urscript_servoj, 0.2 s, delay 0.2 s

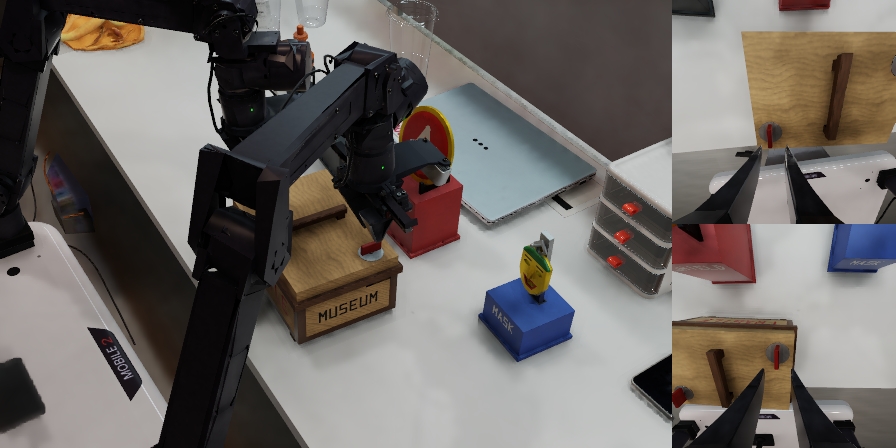R joints 26 118 118 -83 2 31, 377 -114 156, 10 3 -99, -7 -100 -4, 28. L joints -40 110 106 -79 -2 -34, 304 60 156, 7 -3 -100, -11 -99 3, 27. Camera -118 -784 890, 41 63 -66, 84 -55 0
servoj([0.4578, 2.0597, 2.0609, -1.4457, 0.0299, 0.5465]) # right
rq_move(171) # right
servoj([-0.6971, 1.9150, 1.8452, -1.3845, -0.0369, -0.5870]) # left
rq_move(175) # left

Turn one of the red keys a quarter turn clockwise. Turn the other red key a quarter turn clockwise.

servoj([0.4560, 2.0565, 2.0565, -1.4391, 0.0145, 0.5342]) # right
rq_move(172) # right
servoj([-0.6942, 1.9134, 1.8481, -1.4062, -0.0578, -0.5917]) # left
rq_move(179) # left
